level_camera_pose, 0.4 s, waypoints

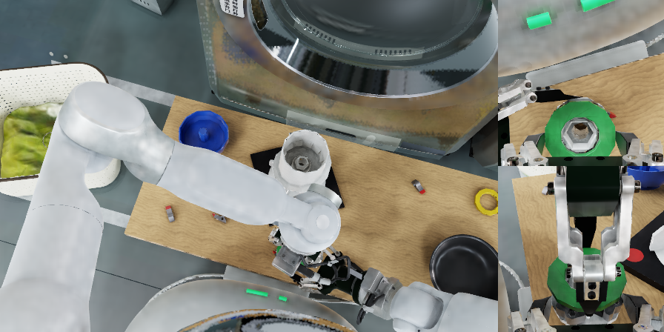R 99 1114 169, -70 57 43, 52 0 85, 70. L 95 1082 171, 0 100 -1, -85 0 52, 70. Camera 1264, 0 95 32, 100 0 0
R525778292430557543552500585070 L524771293500600499415500552070

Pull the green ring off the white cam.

R525778292430557543552500585055 L513765295501600499415501552059
